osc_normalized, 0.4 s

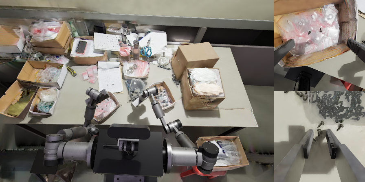R 467 -23 25, 18 16 -97, 69 -72 0, 22. L 409 251 140, 20 -6 -98, 54 -82 16, 91. Camera -107 -26 1298, 48 1 -88, 5 -100 2

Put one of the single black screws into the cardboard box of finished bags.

[0.001, -0.001, -0.035, -0.002, -0.002, 0.003, 0.54, 0.000, 0.000, 0.000, 0.000, 0.000, 0.000, -0.99]
